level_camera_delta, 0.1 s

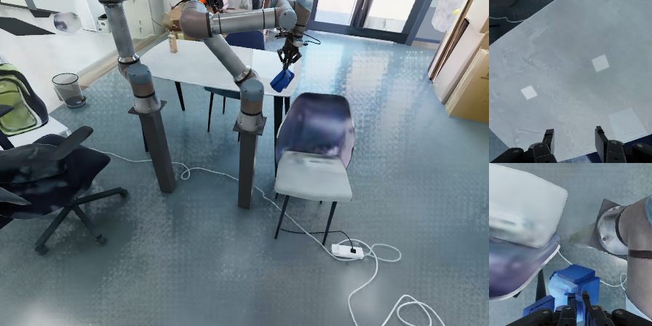R 237 630 1348, -15 99 -3, -98 -15 -12, 9. L -140 504 1794, 33 91 24, -74 9 67, 49. Camera 1634, 3 71 71, 100 -4 0

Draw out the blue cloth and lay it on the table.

R507497509500494501491 L500500500500500500499
